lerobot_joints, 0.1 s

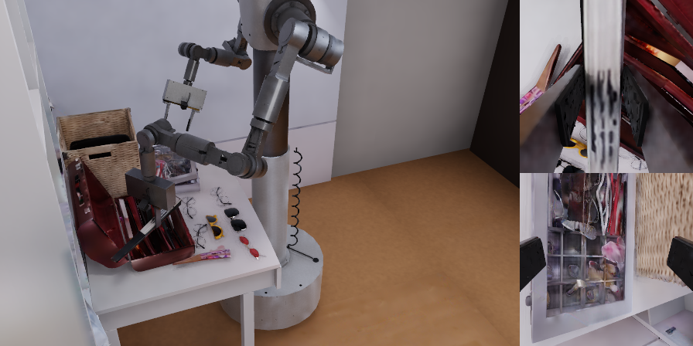R joints 101 -73 -107 -110 31 84 -66, 352 -202 206, 40 35 -85, 91 -5 41, 94. L joints -118 -70 143 -88 -32 90 -91, 515 363 172, 3 0 -100, 69 -72 2, 27. Torso joints 428. Base. Camera 554 1778 1303, -23 -79 -56, -96 27 0
{"right_j1.pos": 100.9, "right_j2.pos": -72.9, "right_j3.pos": -107.3, "right_j4.pos": -110.2, "right_j5.pos": 30.8, "right_j6.pos": 83.6, "right_j7.pos": -66.2, "right_grip.pos": 100, "left_j1.pos": -118.0, "left_j2.pos": -70.2, "left_j3.pos": 142.8, "left_j4.pos": -87.9, "left_j5.pos": -32.1, "left_j6.pos": 89.8, "left_j7.pos": -91.4, "left_grip.pos": 29, "t1.pos": 427.9, "forward.pos": 0.0, "left.pos": 0.0, "turn_left.pos": 0.0}

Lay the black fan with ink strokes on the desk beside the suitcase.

{"right_j1.pos": 100.9, "right_j2.pos": -72.9, "right_j3.pos": -107.3, "right_j4.pos": -110.2, "right_j5.pos": 30.8, "right_j6.pos": 83.6, "right_j7.pos": -66.2, "right_grip.pos": 100, "left_j1.pos": -116.2, "left_j2.pos": -68.2, "left_j3.pos": 142.0, "left_j4.pos": -86.2, "left_j5.pos": -32.1, "left_j6.pos": 85.6, "left_j7.pos": -80.2, "left_grip.pos": 15, "t1.pos": 427.9, "forward.pos": 0.0, "left.pos": 0.0, "turn_left.pos": 0.0}
